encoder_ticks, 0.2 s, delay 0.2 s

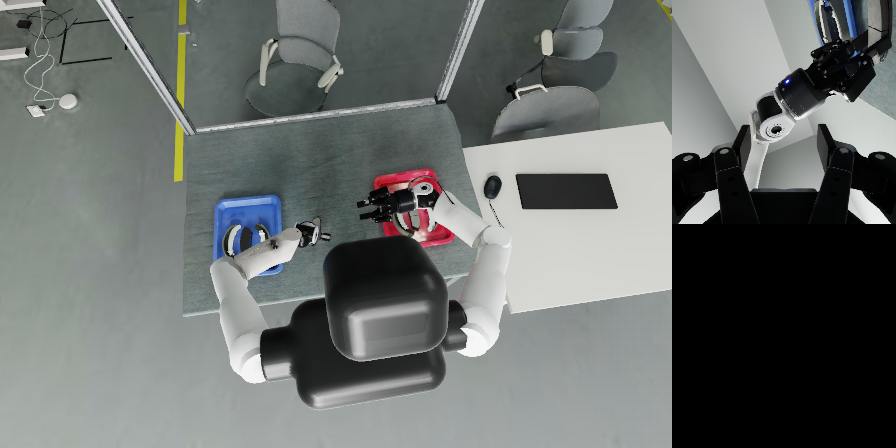R joints -47 -31 66 -67 -66 3 62, 403 -63 230, -8 99 -12, -36 -14 -92, 57. L joints -48 17 -81 -82 -22 41 -52, 403 101 53, 28 -10 -95, 31 95 0, 36. Camera -34 47 1260, 36 -2 -93, -11 -99 -2
1513,1700,2804,1288,1297,2082,2755,57,1504,2246,1128,1118,1794,2519,1460,36

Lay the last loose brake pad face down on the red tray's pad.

1513,1700,2804,1288,1297,2082,2755,58,1480,2271,1147,1052,1777,2550,1408,0
